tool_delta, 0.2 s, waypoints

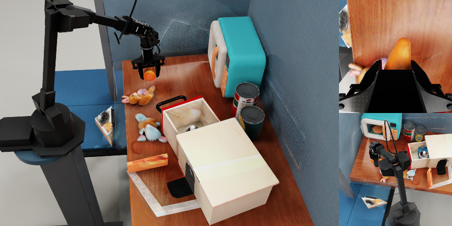R -62 740 846, 2 100 1, 98 -2 20, 38. Camera 810, 0 74 67, 100 0 0

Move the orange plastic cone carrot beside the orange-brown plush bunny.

R536485509501499499495
